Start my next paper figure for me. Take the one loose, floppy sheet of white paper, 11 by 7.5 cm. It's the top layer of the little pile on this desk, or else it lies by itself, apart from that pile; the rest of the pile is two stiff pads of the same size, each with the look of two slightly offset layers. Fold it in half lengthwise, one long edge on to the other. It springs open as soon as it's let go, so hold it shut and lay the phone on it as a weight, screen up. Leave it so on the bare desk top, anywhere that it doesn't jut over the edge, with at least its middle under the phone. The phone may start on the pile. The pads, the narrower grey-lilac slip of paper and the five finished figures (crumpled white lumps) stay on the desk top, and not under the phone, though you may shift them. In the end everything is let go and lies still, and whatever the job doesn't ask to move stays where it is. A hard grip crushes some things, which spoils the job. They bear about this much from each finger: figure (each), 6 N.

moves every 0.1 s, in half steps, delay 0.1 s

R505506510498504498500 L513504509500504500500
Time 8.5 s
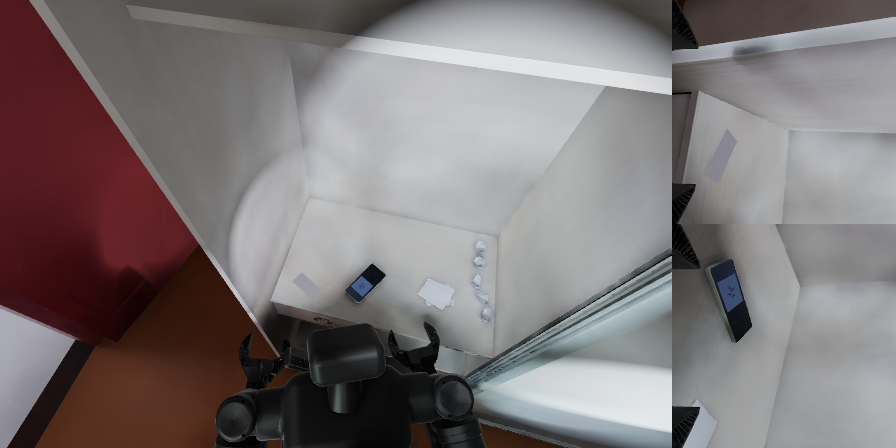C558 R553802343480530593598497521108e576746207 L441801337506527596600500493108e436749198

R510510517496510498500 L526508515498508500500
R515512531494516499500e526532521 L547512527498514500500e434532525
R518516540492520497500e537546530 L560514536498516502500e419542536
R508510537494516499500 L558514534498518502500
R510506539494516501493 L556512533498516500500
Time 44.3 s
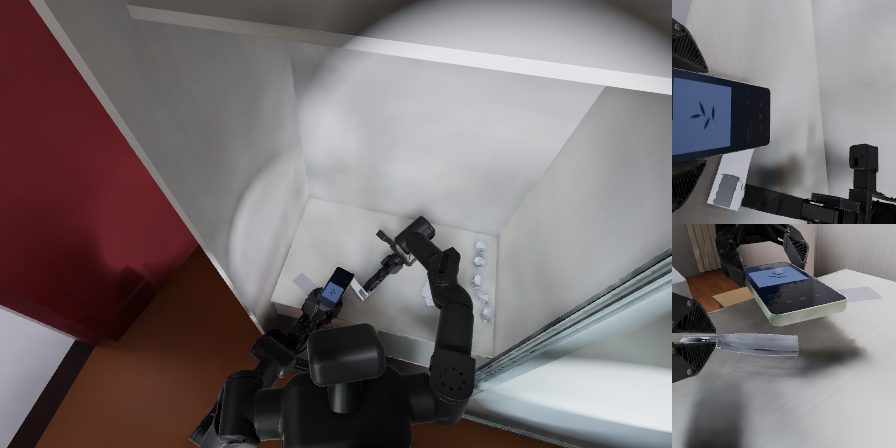C558 R523829380432557454547582533009e572744346 L496824377550543576584500445078e416791259

L538502514502508500490
L542510518500506500490
L540514520
L530518519
R500502500500500500516 L519518512
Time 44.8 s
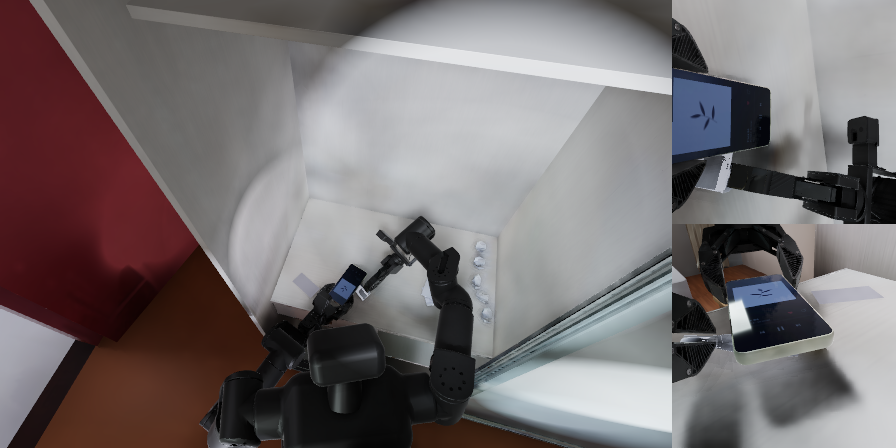C558 R523829380432558454547582533009e572744346 L504827381552543574582500442078e420793266

R500500500500500500516 L515510507
R504494502500500500513 L508506503
R511488505500500500505 L506500503
R524476514 L508500497
R532468519 L511500493
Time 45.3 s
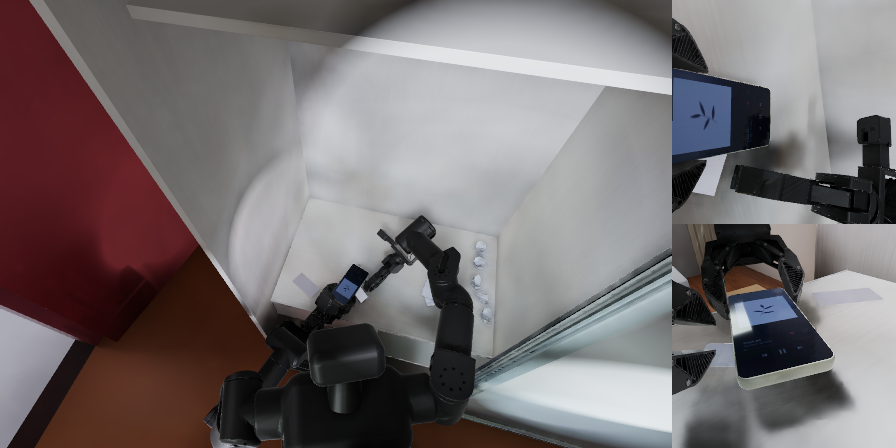C558 R525827381432557453547582533023e573743346 L505829382552543574581500442078e422793267

R532464517 L516506484
R525466509 L518508482
R517472504 L518508482
R510476503 L513508487
R506478501 L511510491
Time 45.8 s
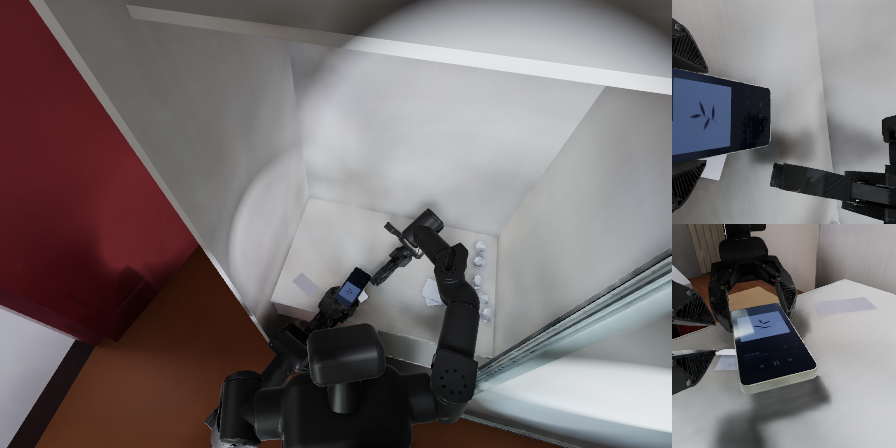C558 R530820383432558454547582533023e577738346 L508831379553542574581500442078e423794265

R506480501 L509510493
R504482500 L509508493
R504486500 L509506493
R502484502 L508508495
R500482500 L506510499
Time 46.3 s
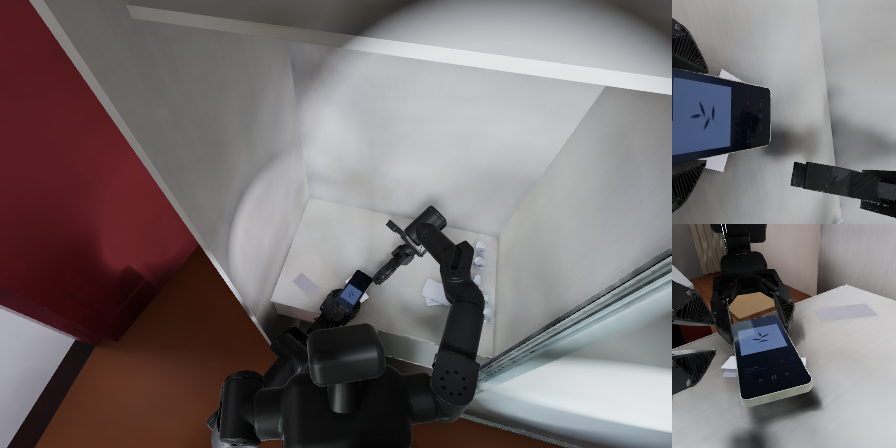C558 R532816383433558454547582533023e579736346 L509833377553542574581500442078e423794264

R500486500 L504508500
R498492502 L504504500
R498496502 L504500500
L506500499
L506498499
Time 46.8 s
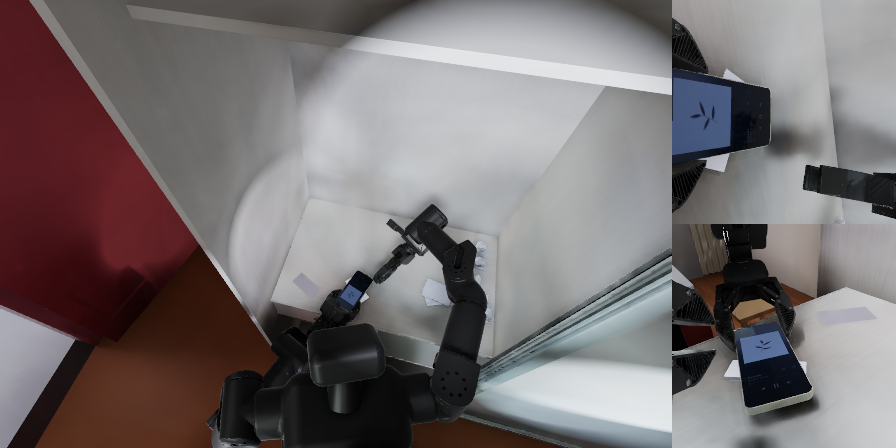C558 R532815383433558454547582533023e580734346 L509834377552542574581500442078e424794264

L506498499
hold
hold
hold
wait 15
L498500500500500500505
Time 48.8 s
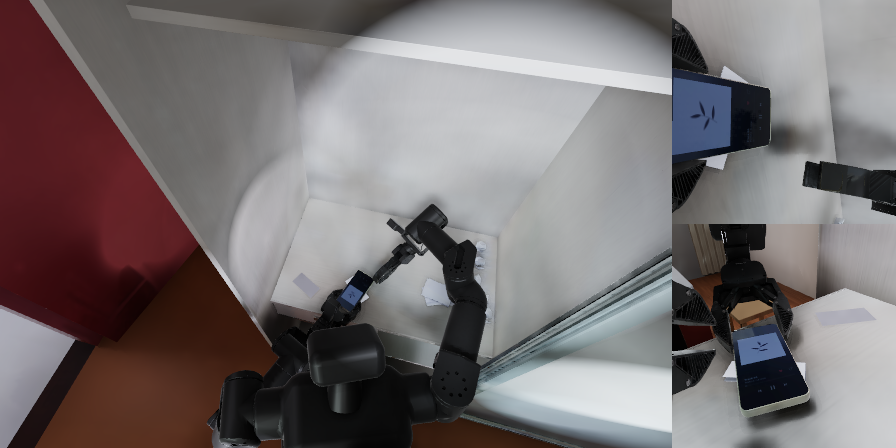C558 R532814383432558454547582533023e580734346 L510834377553542574581500442078e424794264

L498498498
L493490493500500500519
L489482487500500500519
L477472474498498500517
L470460463498498500508
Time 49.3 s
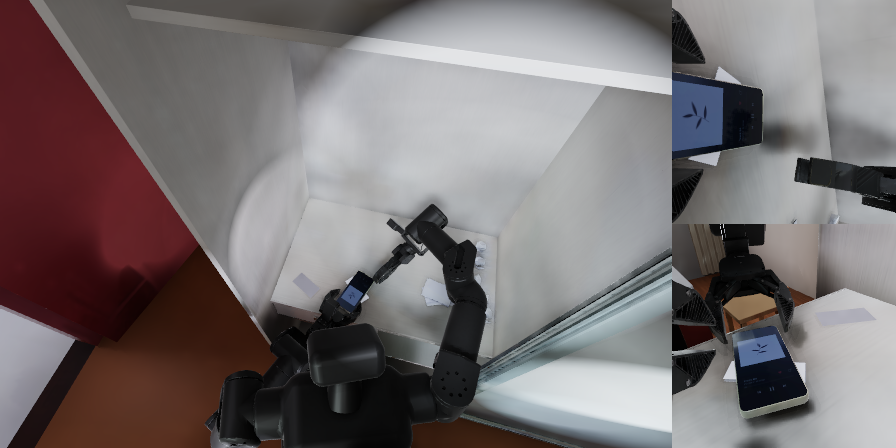C558 R532814383432558454547582533023e580734346 L508829375553542574581500442096e422793262

L474464466
L479476472
L486492483
L491502493
L494506497
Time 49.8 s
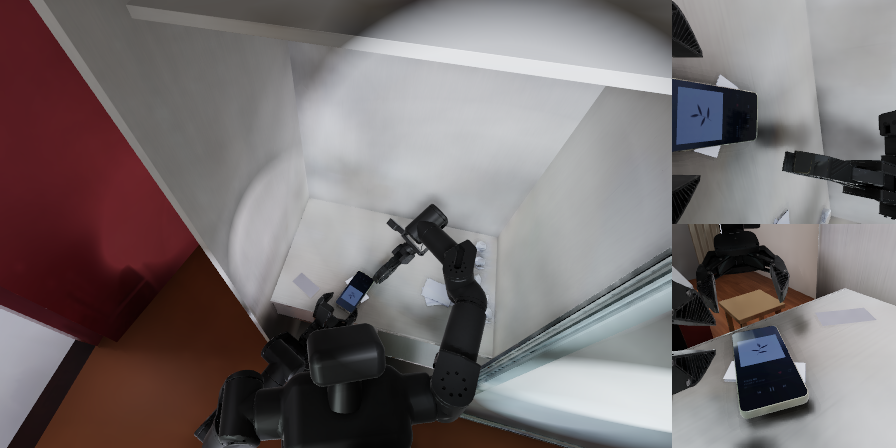C558 R532814383432558454547582533023e580734346 L505822370553541574581500442099e417791258

L496506496
L496506496
L496506496
L496504498
hold
hold
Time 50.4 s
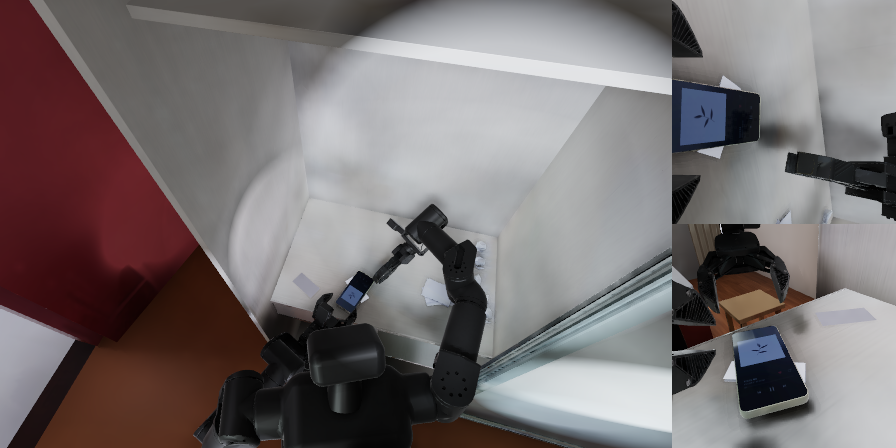C558 R532814383432558454547582533023e580734346 L504823370553542574581500442099e417791257

hold
hold
hold
hold
hold
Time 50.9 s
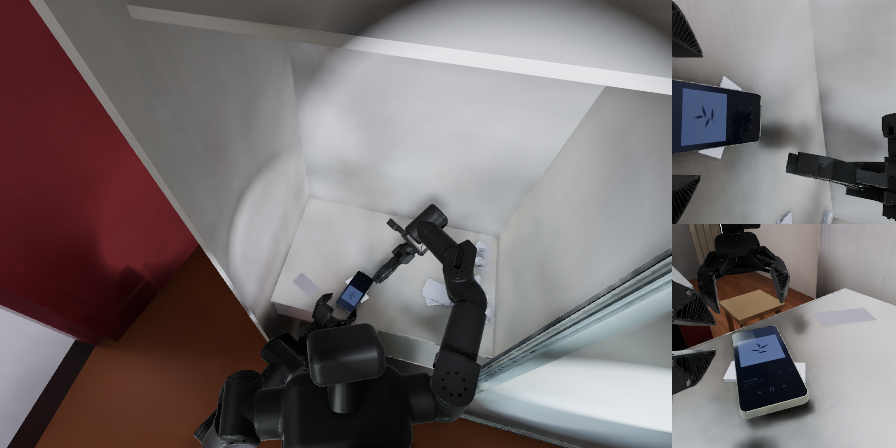C558 R532814383432558454547582533023e580734346 L504823370553542574581500442099e417791257

hold
hold
hold
hold
hold
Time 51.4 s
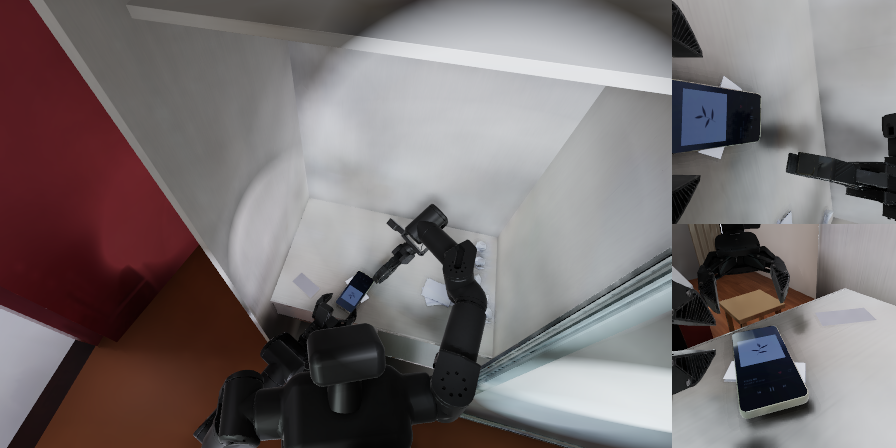C558 R532814383432558454547582533023e580734346 L504823370553542574581500442099e417791257

done
